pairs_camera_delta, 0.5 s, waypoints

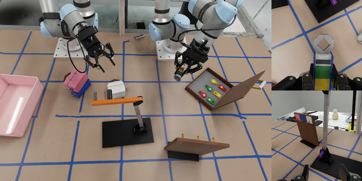R -126 -107 692, 58 81 4, -79 58 -22, 55. L 214 -85 735, -35 66 67, -86 -50 4, 31. Camera 838, 6 -50 -86

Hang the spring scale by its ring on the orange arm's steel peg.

R: position x=+43 y=+12 z=+2 rotation rx=-15.5 ry=-5.0 rz=-19.4 grip=+1 | L: position x=-120 y=+18 z=-57 rotation rx=-16.9 ry=+12.1 rz=+49.9 grip=-31
